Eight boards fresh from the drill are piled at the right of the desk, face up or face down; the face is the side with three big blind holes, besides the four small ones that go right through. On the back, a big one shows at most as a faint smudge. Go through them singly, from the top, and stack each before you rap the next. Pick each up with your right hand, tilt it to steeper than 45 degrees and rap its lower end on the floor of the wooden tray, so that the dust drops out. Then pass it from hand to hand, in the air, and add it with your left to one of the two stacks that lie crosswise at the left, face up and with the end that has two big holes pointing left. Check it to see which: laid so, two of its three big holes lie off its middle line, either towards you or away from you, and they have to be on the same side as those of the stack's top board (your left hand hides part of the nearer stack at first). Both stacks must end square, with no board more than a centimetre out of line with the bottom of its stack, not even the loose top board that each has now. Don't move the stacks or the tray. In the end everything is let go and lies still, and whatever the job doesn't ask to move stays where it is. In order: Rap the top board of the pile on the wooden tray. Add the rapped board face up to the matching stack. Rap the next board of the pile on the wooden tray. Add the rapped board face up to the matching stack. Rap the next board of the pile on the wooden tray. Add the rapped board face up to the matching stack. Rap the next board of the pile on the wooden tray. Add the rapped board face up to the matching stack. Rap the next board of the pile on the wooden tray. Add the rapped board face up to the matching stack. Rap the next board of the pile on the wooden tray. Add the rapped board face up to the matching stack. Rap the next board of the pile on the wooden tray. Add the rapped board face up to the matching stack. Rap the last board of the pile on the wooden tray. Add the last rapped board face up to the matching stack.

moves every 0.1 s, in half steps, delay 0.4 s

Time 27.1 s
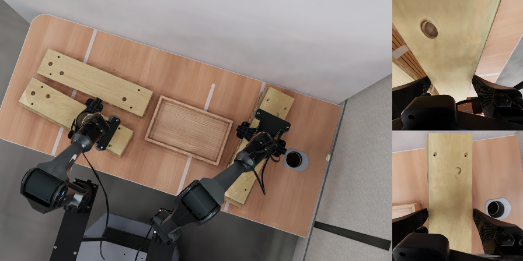C582 R550866294511597522590500456099 L404870305458589521455500411091

L496502493
L497500497
hold
hold
R500500500500500500460 L499498498500498500514
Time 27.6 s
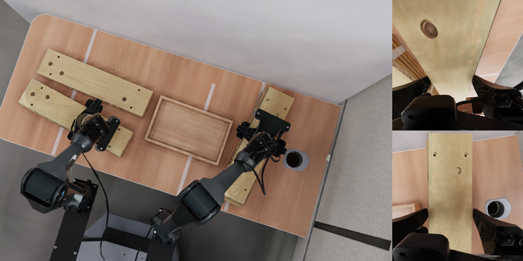C582 R550866294511597522590500456099 L403870305458588520455499411091

R500500500500500500460 L499498498500498500509
R500500500500500500460 L499498498500498500508
R500500500500500500460
R500492500500500500460 L499492498
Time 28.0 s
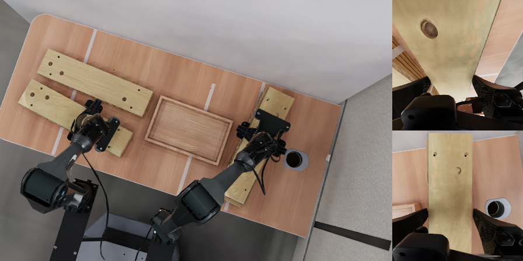C582 R550866294511597522590500456095 L403870304458588520455499411091

R500484500 L500484500
R500460500 L500462500
R500436500 L503444503
R503442501 L505456503
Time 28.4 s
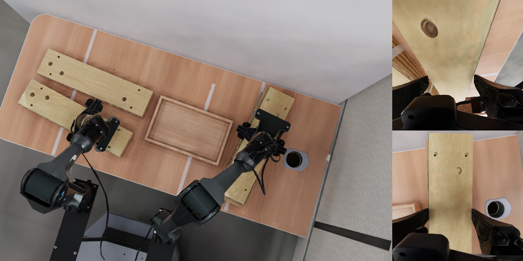C582 R550866294511597522590500456091 L403870304458588520456499410099

R503454503 L504476501
R503470503 L504492499
R503476501 L504496501
R503476503 L507498502
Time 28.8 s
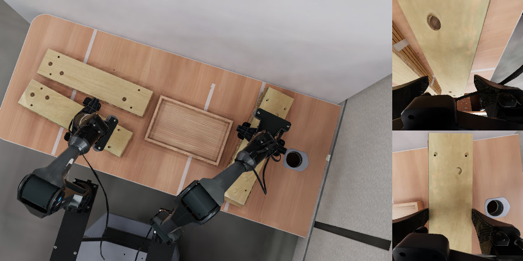C582 R550864293509597520590500456091 L402864305457588521456499410099

R503476503 L507498502
R503478503 L505498503
R503486501
R501494502
